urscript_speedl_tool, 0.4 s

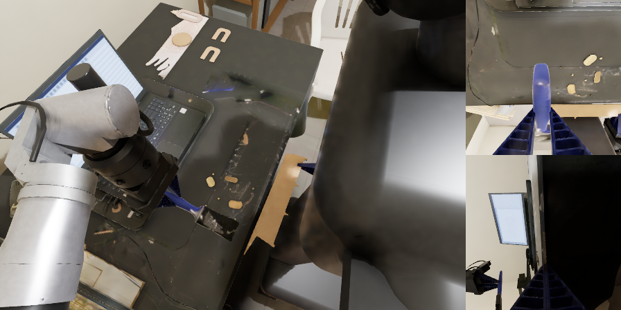R 210 696 309, -92 12 36, 11 99 -5, 3. L -129 532 154, 19 98 -8, 40 0 92, 19. Camera 698, 0 90 44, 100 0 0

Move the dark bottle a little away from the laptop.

speedl(in_tool([0.001, -0.002, 0.014, 0.00, 0.01, 0.01]), a=5) # right
rq_move(255) # right
speedl(in_tool([0.000, 0.000, 0.000, 0.00, 0.00, 0.00]), a=5) # left
rq_move(255) # left
